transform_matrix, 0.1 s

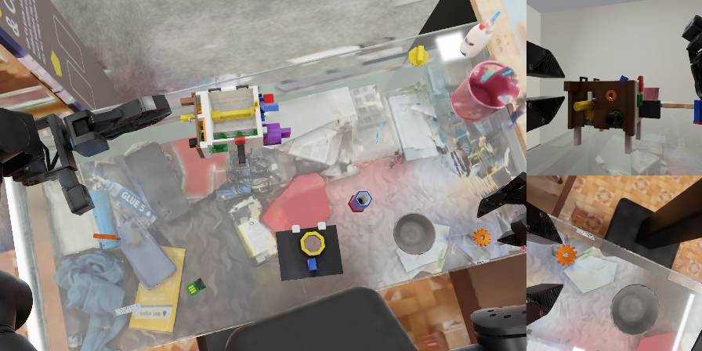R 169 -393 52, -11 26 -96, 92 39 0, 47. L 502 124 92, 14 -99 0, 1 0 -100, 22. Camera 167 23 961, 20 -5 -98, -24 -97 0
right matrix: -0.374 0.921 -0.112 0.169 0.882 0.390 0.264 -0.393 0.286 0.000 -0.958 0.052; gripper: 0.047
left matrix: -0.990 0.007 0.138 0.502 -0.138 -0.003 -0.990 0.124 -0.007 -1.000 0.004 0.092; gripper: 0.022

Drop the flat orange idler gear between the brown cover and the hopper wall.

right matrix: -0.378 0.919 -0.110 0.163 0.883 0.394 0.254 -0.399 0.276 -0.001 -0.961 0.052
left matrix: -0.991 0.007 0.136 0.502 -0.136 -0.004 -0.991 0.124 -0.006 -1.000 0.005 0.093
